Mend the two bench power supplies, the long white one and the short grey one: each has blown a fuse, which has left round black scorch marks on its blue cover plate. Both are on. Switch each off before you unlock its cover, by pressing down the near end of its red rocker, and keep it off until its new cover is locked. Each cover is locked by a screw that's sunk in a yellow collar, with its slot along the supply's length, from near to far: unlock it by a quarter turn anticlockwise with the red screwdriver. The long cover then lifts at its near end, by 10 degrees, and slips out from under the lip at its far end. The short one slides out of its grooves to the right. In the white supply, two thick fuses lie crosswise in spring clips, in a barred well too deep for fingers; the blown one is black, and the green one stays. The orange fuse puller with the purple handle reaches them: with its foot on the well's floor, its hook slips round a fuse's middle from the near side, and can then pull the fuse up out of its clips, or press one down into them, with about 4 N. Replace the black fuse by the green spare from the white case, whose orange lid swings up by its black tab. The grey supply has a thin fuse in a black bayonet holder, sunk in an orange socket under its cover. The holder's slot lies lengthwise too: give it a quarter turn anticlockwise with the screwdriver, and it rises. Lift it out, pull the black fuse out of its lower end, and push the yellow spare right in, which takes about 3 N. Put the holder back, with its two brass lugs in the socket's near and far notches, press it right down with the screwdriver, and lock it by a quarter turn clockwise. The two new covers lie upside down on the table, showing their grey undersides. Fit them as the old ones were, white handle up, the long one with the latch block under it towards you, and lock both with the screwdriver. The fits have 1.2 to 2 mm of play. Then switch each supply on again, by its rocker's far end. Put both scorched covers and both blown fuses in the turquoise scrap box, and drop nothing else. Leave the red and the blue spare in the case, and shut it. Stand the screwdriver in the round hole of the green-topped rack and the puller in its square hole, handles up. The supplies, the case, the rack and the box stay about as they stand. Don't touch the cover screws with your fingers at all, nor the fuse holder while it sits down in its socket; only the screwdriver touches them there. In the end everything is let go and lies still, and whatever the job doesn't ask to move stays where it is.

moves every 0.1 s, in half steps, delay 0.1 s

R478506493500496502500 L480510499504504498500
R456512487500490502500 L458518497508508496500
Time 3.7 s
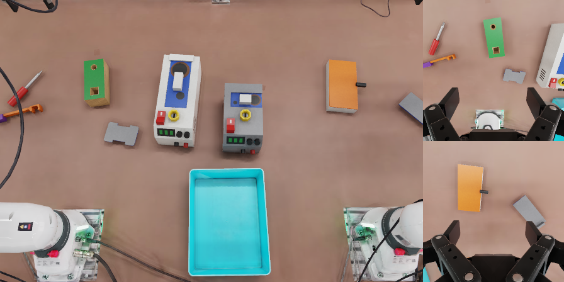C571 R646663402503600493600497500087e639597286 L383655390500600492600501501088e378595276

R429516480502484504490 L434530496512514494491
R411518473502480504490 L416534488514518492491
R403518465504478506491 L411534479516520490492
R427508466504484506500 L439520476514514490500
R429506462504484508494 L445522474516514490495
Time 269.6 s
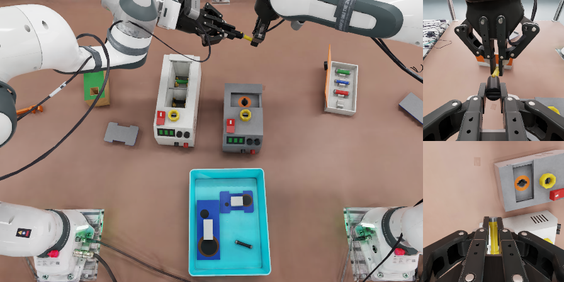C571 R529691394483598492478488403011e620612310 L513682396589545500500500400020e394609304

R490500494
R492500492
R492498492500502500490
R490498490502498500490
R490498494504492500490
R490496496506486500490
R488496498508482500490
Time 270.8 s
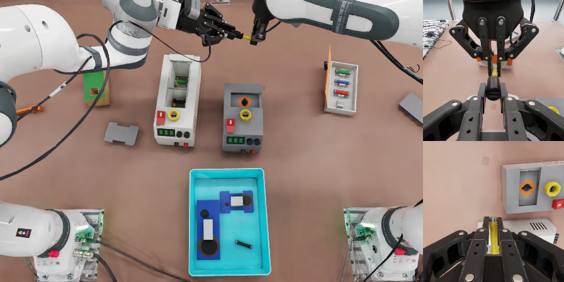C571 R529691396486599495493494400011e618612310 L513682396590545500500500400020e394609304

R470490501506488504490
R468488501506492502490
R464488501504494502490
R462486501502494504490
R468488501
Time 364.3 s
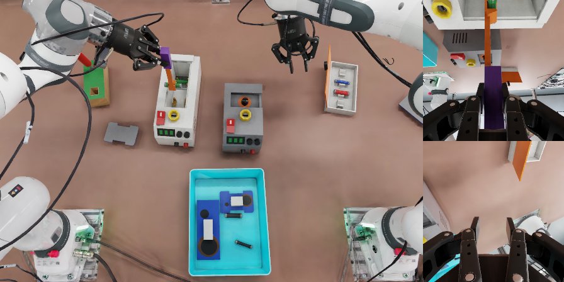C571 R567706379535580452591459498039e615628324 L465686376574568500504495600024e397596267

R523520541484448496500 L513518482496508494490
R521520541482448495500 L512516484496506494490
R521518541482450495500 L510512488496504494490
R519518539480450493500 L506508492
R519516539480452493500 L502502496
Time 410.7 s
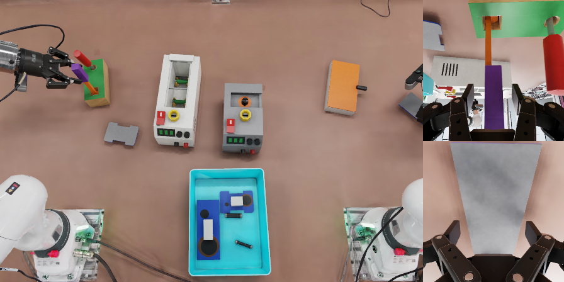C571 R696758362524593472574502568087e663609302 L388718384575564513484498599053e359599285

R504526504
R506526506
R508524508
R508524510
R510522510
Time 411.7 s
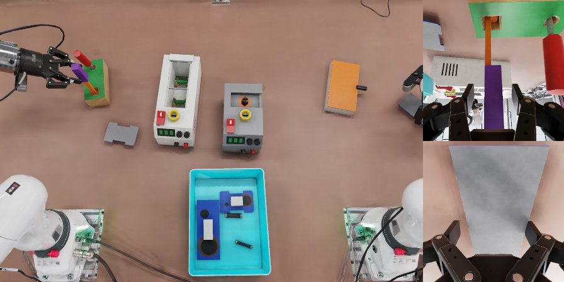C571 R695761361523593471574503568087e664610304 L388718384575564513484498599053e359599285

R508512508502500494460
R502506506500500496460
R500500504500500498460
R500498502500500498460
R500498500500500498460
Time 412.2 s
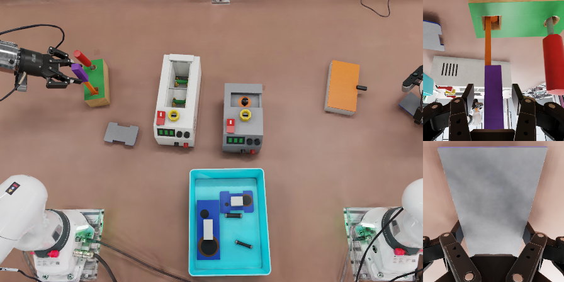C571 R696763363525593472574501567076e665611305 L388718384575564513484498599053e359599285

R500498500500500498460
hold
hold
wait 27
R500484498 L488490498
R500470498 L476480495
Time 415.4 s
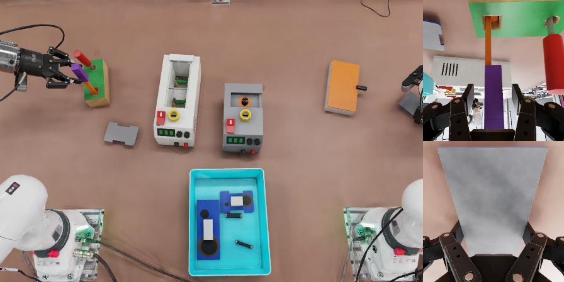C571 R696763363525593472574500567076e664611305 L388718384576564513484498599053e359599284

R500440498 L458456491
R498414498 L442434488
R480390497498500506490 L488414496500500498500
R464378497498500512490 L540402503500502494500
R428380498493504522490 L594402513498502492508
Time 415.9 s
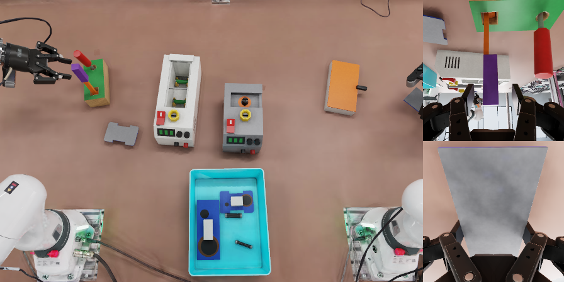C571 R696751364526592471574500567076e660607300 L383708384579560512487498599053e360598283

R400388499491506528490 L627404522500500490508
R394408501491508532490 L627418522500498490511
R400426507491506530490 L612430515500498492500
R412436513493506530490 L596438513500496492500
R436454516495504526490 L564452510500494494500
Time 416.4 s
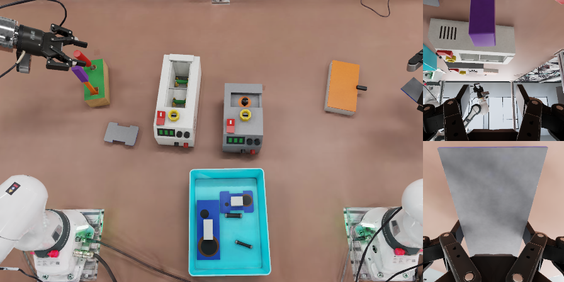C571 R680736363515592464577512563076e652601293 L403695388583554509490499600064e367596281

R435454518495504526490 L564454510500494492500
R427450520495506528490 L570454510500496492500
R415442522495506530490 L584450510500496490500
R429448522497504526490 L572458508500496494500
R427446524497504526490 L576458506500496494508
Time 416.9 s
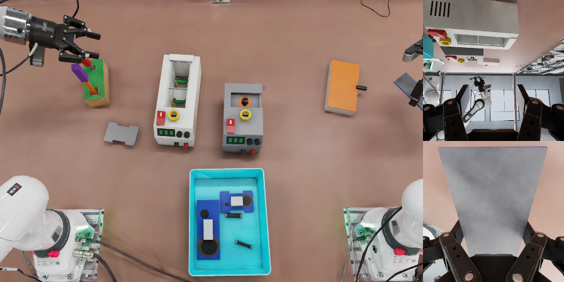C571 R668728363502591459578524558076e650600292 L417687390587548507492499600064e371596280

R421444522497504528490 L578458506500494492508
R411438523495506530490 L586454507500494490507
R425446524497504526490 L570464504498494494500
R421446524497504526490 L574468502498494494500
R415444524497504528490 L578468502500494492500
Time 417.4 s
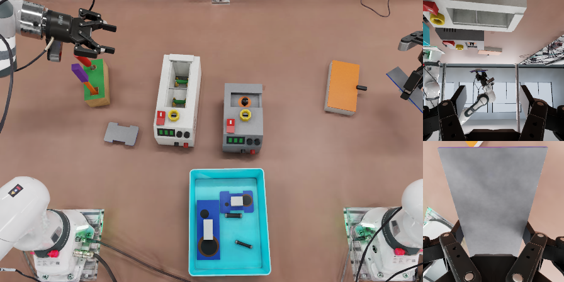C571 R657721364493589455577534554076e649600292 L429681390590543505494500600071e373596280

R405440525497506532490 L590468503500494492500
R421448526499504528490 L572476502500494494500
R421448526499506528490 L576480504500494494507
R415448526497506530490 L580480504500492494507
R405444527495508532490 L590480505500492492507
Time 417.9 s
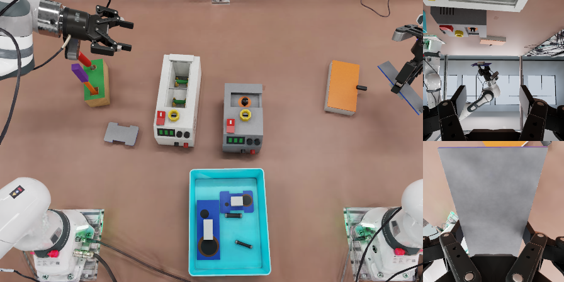C571 R644714365480585452574545550076e648600292 L445676389593536503496500600078e375596281

R419452528497506528490 L574486504500492494500
R415452532497508528490 L578490502500494492500
R409452531495510530490 L580492502500494490500
R399448533493512532490 L592494503498494486500
R417456534495510528490 L576498504500494488500
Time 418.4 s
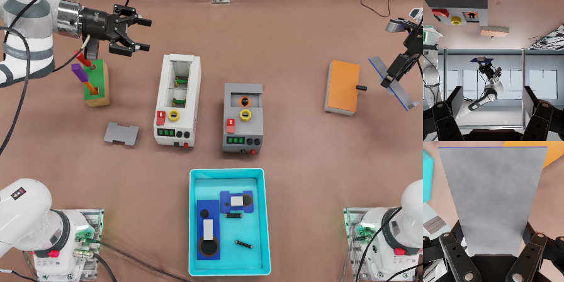C571 R630706365469581449570555545076e647600292 L460673387595532503497500600078e377596281

R413458537495510528490 L580502504500496486506
R407458537493512532490 L582502504502496484506
R397454539491512534490 L592504503503496482506e493514542
R415460538493510530490e509516534 L576504504500496484500e495512536
R413458539493510530490e507516534 L580512500500496484500
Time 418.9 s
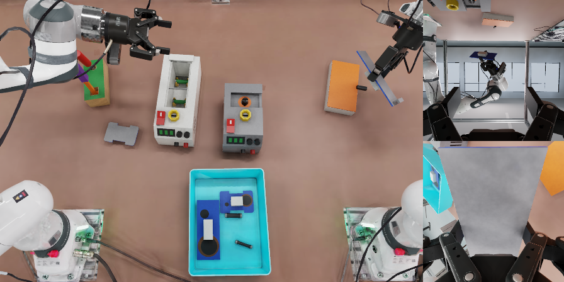C571 R617701366459575448566564540076e647600294 L475673385597524501499500600084e376598286

R407456539493512532490 L580514500500496484500
R399454539491512534490 L588518499502496484500
R419460538493510530490 L572516502502494486500
R417460540493510532490 L574516502500494486500
R409458541493512534490 L578514502500494486500
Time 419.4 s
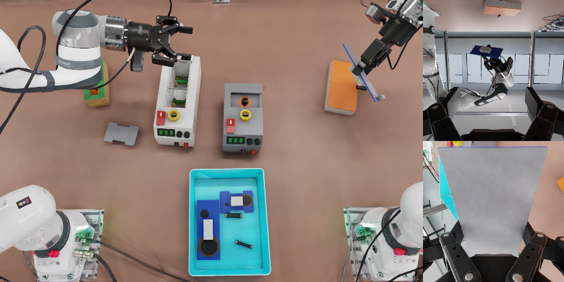C571 R603697368449567447559572535076e646601296 L488676382599516499501500600084e375601294

R397454543491514536490 L588516501500496486500
R415460540493512530490 L570512502500496490500
R413460539493510532490 L568510506500494492500
R407458541493512534490 L566508510500492494500
R395454545491514536490 L570508510500492494500
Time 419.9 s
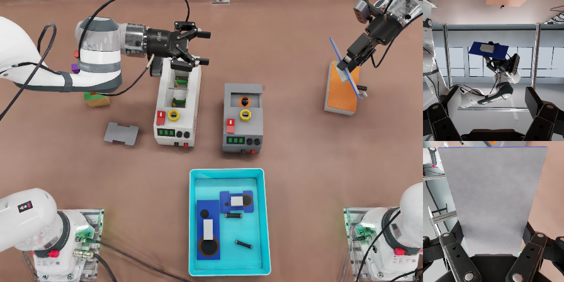C571 R589693369439558446551581529076e646603299 L500678381599510498502499600084e375606302

R417462544493512530490 L556506506500494496500
R413464545493512530490 L548506505500494498500
R407464549493514532490 L540506509500492498500
R394462553493516536490 L538506511500492500500
R415466550495514530490 L530506509500492500500
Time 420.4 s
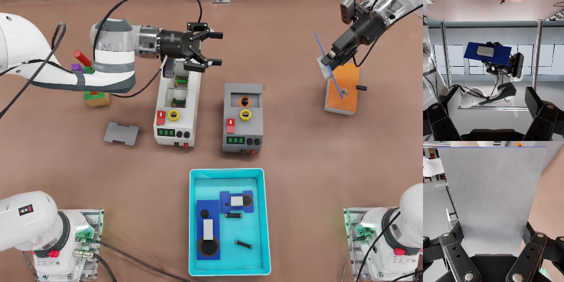C571 R575689369430546446541588522076e646604302 L508678381600509498503499600084e376609307

R413468549493516530490 L522504507498492500500
R406466551493516532490 L514504506498492500500
R394464555493518536490 L508506506500492500500
R417468550493516530490 L508506506500492500500
R413470549493516530490 L508506504500492502500
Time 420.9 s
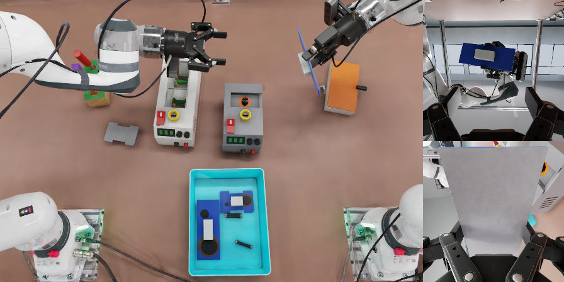C571 R560687371422535447531594516076e645607306 L510678381600508499502499600084e377610308

R408468551493516532490 L508504500
R396466555493518536490 L506502498
R418470552495516530490 L504500496
R414472554495516532490 L500502498
R410470555495518536490
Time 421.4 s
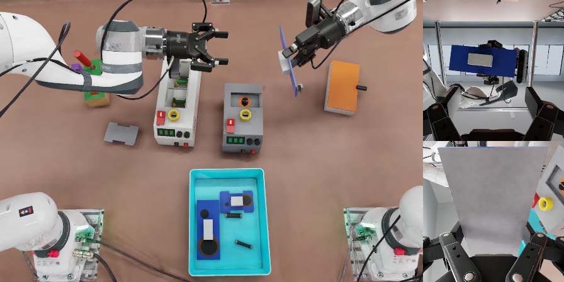C571 R546686372417524450522597509076e644610311 L512679382600509501499500600084e378610308

R400468559495518538490 L496502498
R420472556497516534490
R420472556497516534490
R422470558497518534490e493544548
R424470560497518534490e491544546
